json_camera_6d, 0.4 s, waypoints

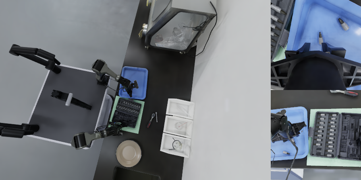R -142 295 1273, 9 -9 99, 99 14 -8, 0. L -53 9 1333, 10 29 95, -27 -91 31, 25. Camera 1337, 1 -26 -97
{"right": {"position": [-0.142, 0.295, 1.273], "rotation": [0.131, -0.986, -0.099, 0.987, 0.139, -0.080], "gripper": 0.000}, "left": {"position": [-0.053, 0.009, 1.333], "rotation": [-0.957, 0.288, 0.018, -0.269, -0.913, 0.306], "gripper": 0.025}}

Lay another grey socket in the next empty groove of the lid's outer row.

{"right": {"position": [-0.145, 0.299, 1.283], "rotation": [0.140, -0.987, -0.084, 0.987, 0.146, -0.061], "gripper": 0.000}, "left": {"position": [-0.063, 0.007, 1.367], "rotation": [-0.909, 0.396, -0.127, -0.415, -0.884, 0.213], "gripper": 0.025}}
